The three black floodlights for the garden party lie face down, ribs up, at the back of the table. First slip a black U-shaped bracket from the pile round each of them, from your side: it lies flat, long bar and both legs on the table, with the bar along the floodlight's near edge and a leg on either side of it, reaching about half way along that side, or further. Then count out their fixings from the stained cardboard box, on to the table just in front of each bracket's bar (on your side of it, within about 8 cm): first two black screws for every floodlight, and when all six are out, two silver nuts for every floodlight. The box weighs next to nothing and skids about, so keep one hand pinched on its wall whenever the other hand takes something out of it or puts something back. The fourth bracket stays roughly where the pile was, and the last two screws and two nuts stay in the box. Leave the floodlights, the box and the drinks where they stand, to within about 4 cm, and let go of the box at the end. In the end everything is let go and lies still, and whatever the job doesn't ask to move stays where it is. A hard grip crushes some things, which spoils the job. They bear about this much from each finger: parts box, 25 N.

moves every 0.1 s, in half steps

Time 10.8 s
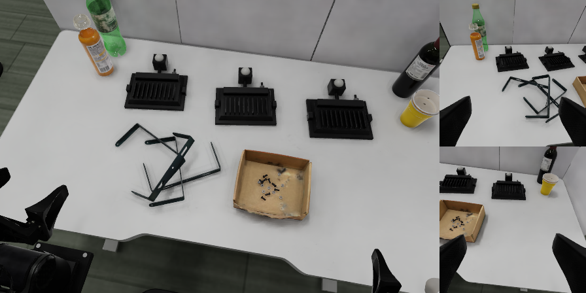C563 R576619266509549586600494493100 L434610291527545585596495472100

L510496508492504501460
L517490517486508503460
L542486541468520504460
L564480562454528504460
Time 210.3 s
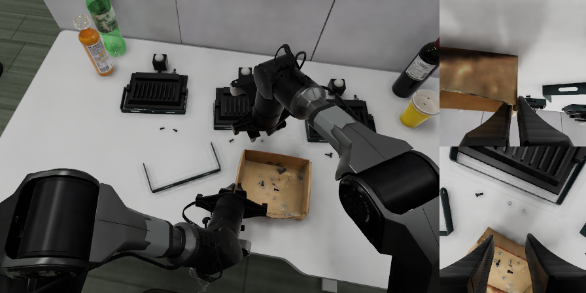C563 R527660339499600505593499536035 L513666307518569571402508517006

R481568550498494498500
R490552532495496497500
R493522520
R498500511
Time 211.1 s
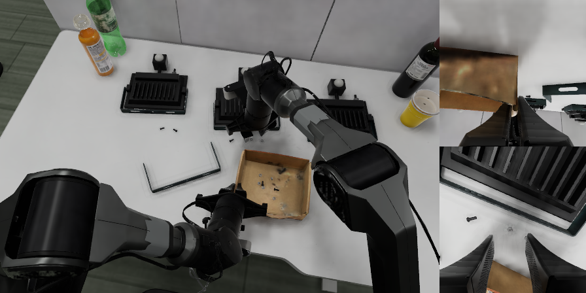C563 R525670344500600503592499538035 L513666307518569571402508517006

R500490502
R500492500
R500496500
hold
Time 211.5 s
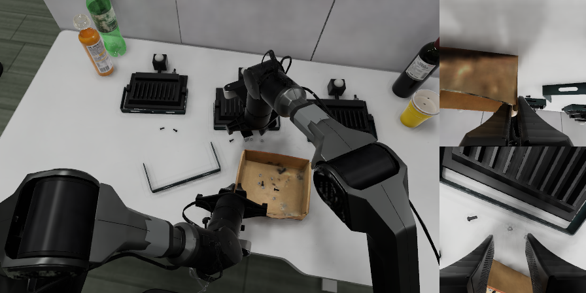C563 R525669344500600503592499538035 L513666307518569571402508517006

R500496502
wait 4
R500506500500500500495
R500512500498500500495
R502526502498500498492
R502540502496500499492
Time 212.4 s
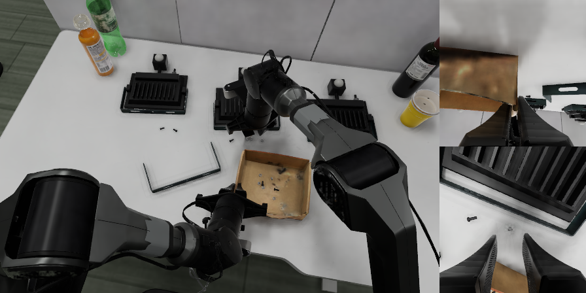C563 R525669344500600503592499538028 L513666307518569571402508517006

R502544500496500499492
R502542500496500499492
R500532502500500500495
R498526502
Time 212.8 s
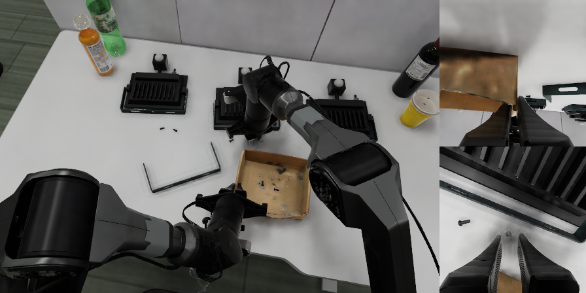C563 R526674344501600500592499538018 L513666307518569571402508517006

R498522502
R500522498
R502520498
R501520496
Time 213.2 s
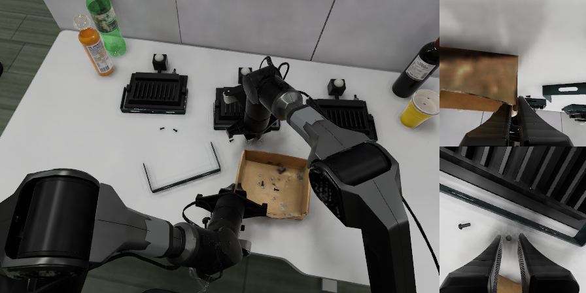C563 R525675344500600502592499538018 L513666307518569571402508517006

R501518496
R501518496
R502516498
R502510498
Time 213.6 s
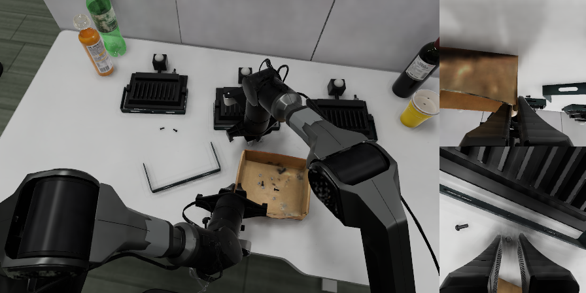C563 R525676344500600501592499538018 L513666307518569571402508517006

R500506500
R500506500
R500504500498500500495
R500504500498500500495
R502506500500500500493
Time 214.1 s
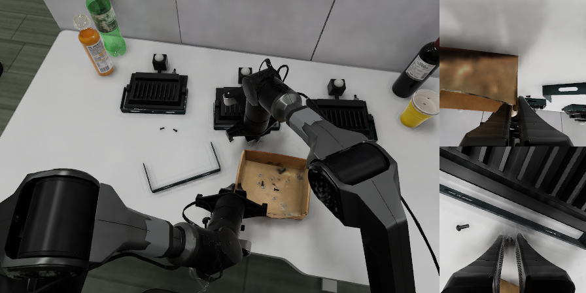C563 R525676344500600501592500538012 L513666307518569571402508517006

R502504500500500500494
R502496500500500498495
R504490497498500498495
R504466497502500500495
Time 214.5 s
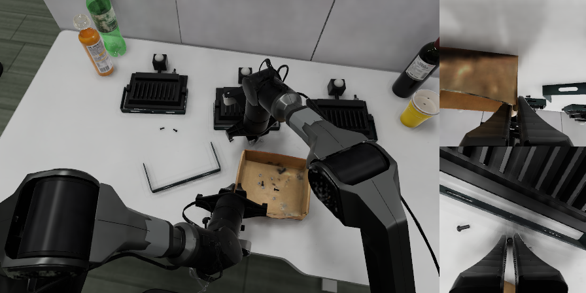C563 R525676344500600501592500538007 L513666307518569571402508517006

R502444500504500501495
R502434500509500503506
R502430500509500503500
R502448500507500503500
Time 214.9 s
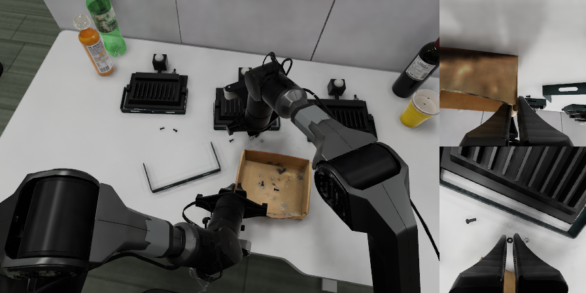C563 R525670345498600505592500538007 L513666307518569571402508517006

R502466498
R501476496
R502480498
R502478498
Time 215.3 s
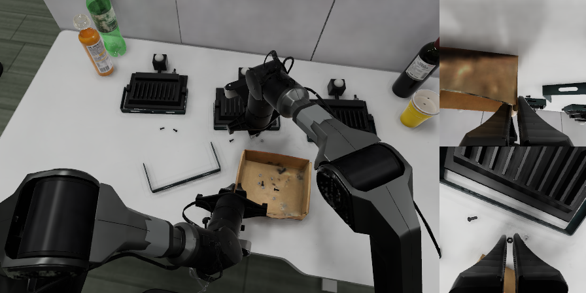C563 R525668344498600505592500538007 L513666307518569571402508517006

R500478500
R500482500
R502490498
R500494500
